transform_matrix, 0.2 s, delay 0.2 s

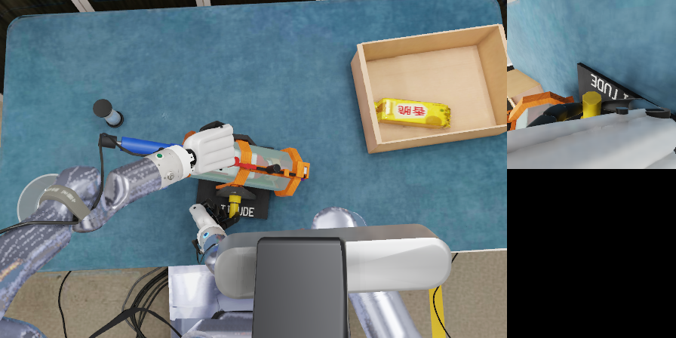R 294 47 56, 20 -70 -68, 7 70 -71, 19, tips -31 84 143, -33 118 144, -39 82 103, -49 85 83, -67 89 78. L 410 96 264, 9 27 -96, 13 -96 -26, 23, tips 38 81 141, 43 120 138, 48 81 97, 58 84 76, 74 85 68. Camera 220 1 1124, 17 0 -99, -3 -100 0
right matrix: -0.977 0.072 0.202 0.294 -0.094 0.704 -0.704 0.047 -0.192 -0.707 -0.681 0.056; gripper: 0.019; thumb: -0.031 0.084 0.143; index: -0.033 0.118 0.144; middle: -0.039 0.082 0.103; ring: -0.049 0.085 0.083; little: -0.067 0.089 0.078
left matrix: 0.987 0.135 0.087 0.410 0.106 -0.956 0.274 0.096 0.120 -0.261 -0.958 0.264; gripper: 0.023; thumb: 0.038 0.081 0.141; index: 0.043 0.120 0.138; middle: 0.048 0.081 0.097; ring: 0.058 0.084 0.076; little: 0.074 0.085 0.068

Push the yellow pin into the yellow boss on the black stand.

right matrix: -0.978 0.075 0.196 0.300 -0.087 0.705 -0.704 0.046 -0.191 -0.705 -0.683 0.056; gripper: 0.000; index: -0.033 0.117 0.144; middle: -0.039 0.082 0.102
left matrix: 0.987 0.134 0.087 0.411 0.106 -0.956 0.274 0.096 0.120 -0.261 -0.958 0.265; gripper: 0.007
